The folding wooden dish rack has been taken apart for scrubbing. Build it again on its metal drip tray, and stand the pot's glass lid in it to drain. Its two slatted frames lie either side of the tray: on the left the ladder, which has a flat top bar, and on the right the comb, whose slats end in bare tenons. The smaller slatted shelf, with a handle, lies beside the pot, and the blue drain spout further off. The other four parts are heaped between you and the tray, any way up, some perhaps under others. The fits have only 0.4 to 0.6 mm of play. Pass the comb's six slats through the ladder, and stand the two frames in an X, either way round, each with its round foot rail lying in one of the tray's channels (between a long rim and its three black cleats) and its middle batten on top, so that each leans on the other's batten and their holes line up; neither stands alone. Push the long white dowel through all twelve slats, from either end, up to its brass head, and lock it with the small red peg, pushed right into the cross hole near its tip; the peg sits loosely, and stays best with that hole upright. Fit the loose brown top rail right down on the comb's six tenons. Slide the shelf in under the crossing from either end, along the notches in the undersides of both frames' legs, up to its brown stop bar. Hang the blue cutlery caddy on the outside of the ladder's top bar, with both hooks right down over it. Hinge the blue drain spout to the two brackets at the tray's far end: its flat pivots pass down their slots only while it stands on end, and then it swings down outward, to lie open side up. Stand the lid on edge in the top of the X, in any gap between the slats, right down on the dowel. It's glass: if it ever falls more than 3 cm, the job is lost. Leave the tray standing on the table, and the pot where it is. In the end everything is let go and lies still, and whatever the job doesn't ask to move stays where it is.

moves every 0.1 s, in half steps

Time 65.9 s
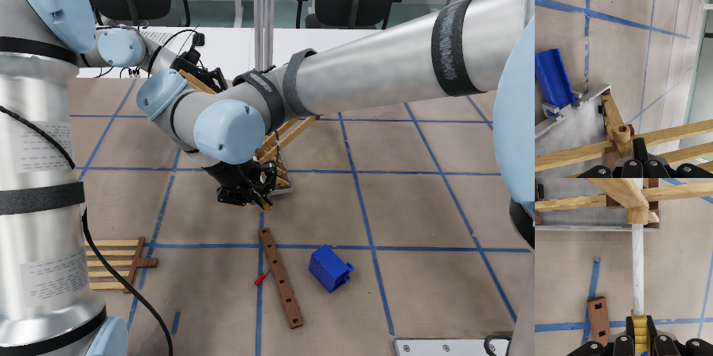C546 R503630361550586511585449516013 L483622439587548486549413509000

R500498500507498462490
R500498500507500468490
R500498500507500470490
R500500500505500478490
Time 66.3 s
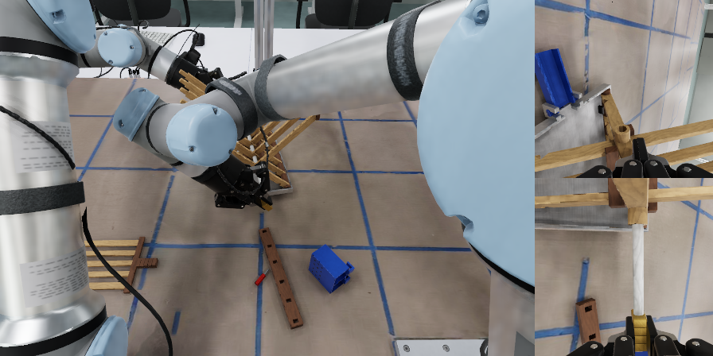C546 R503630361562578513576437515013 L483622439587548486549413509000

R500500500504500486490
R498500500502500492490
hold
hold
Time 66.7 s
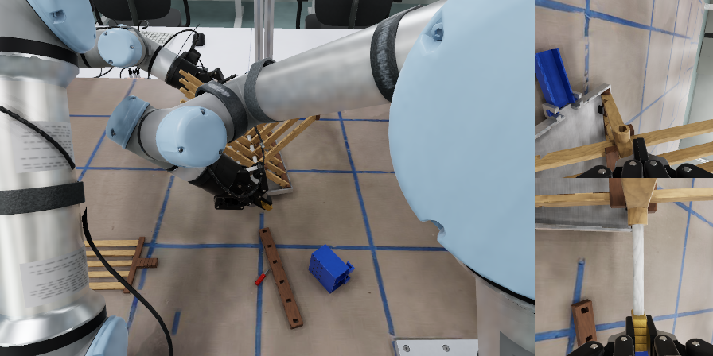C546 R503630361565575514573433514013 L483622439587548486549413509000

hold
hold
hold
hold
hold
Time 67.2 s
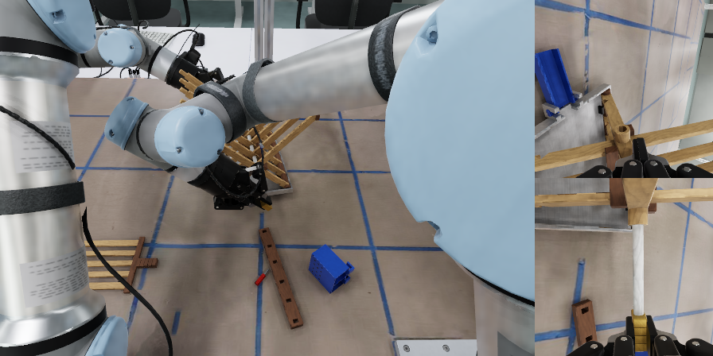C546 R503630361566574514573433514013 L483622439587548486549413509000

R500500500500500500528
R500500500500500502528
R500500500500500502528
R500500500500500502528
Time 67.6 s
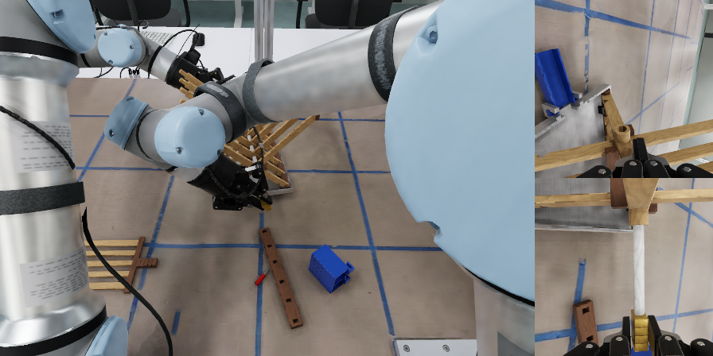C546 R503630361565574514573433514019 L483622439587548486549413509000

R502500500500500502521
R502498500500500502506
R502500500503500518500
R502500500503500536500
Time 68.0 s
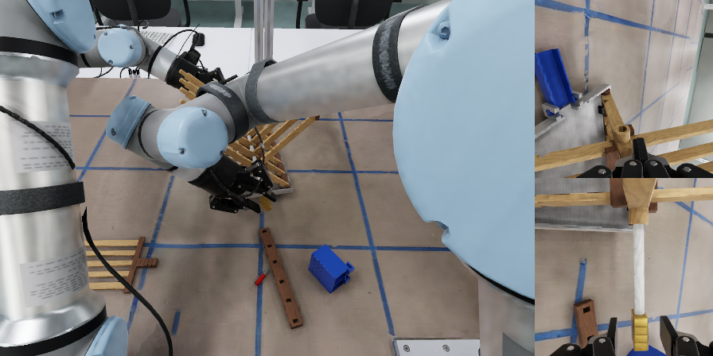C546 R503630361564575514574434514040 L483622439587548486549413509000

R500502500506500556500
R500502500508500572500
R498500500508502582500
R498500500510502588500
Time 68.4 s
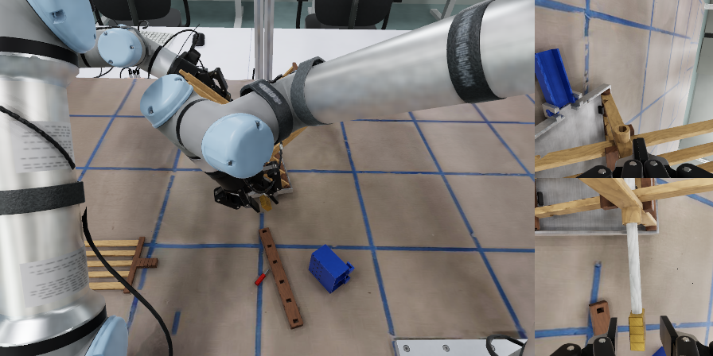C546 R503631360541590516590457512040 L483622439587548486549413509000

R496498502511502590500
R496496502511500592500
R496496502511500592500
R496494500511500592500
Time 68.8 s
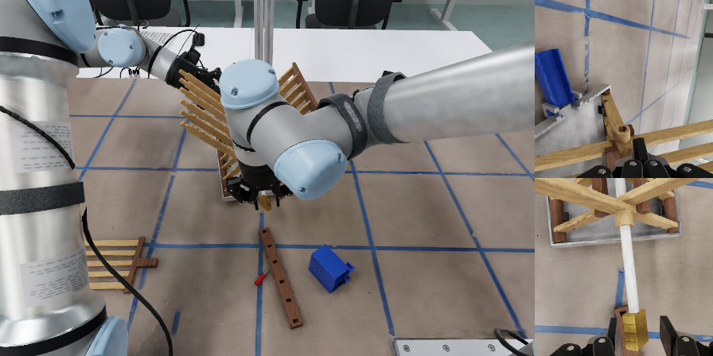C546 R503631361504598519599494510040 L483622439587548486549413509000

R496494500511500592500
R496492500513502592500
R496490498513502592500
R498490498513502592500
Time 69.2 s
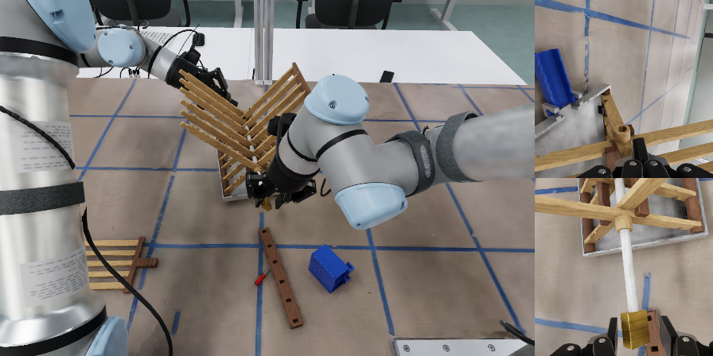C546 R502630361467592523594531510040 L483622439587548486549413509000

R498488498511502590500
R500488498511500590500
R500488498508500578500
R500490498508500568500
